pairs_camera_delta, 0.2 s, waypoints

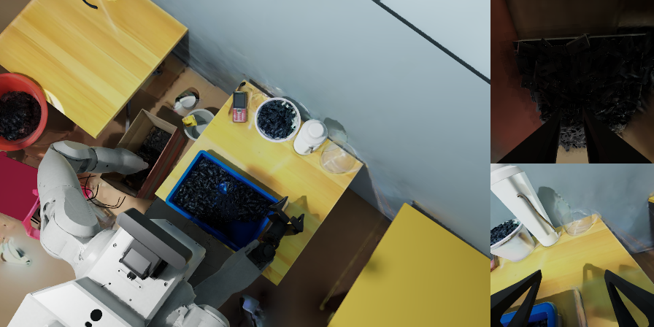R 177 161 1350, 57 -66 49, 66 72 20, 89. L -478 -1 1913, 6 3 100, -88 -47 6, 30. Camera 1962, 1 -15 -99

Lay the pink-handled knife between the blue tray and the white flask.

R: grip=-1 | L: position x=+0 y=+0 z=+0 rotation rx=+0.0 ry=+0.0 rz=+0.1 grip=+1
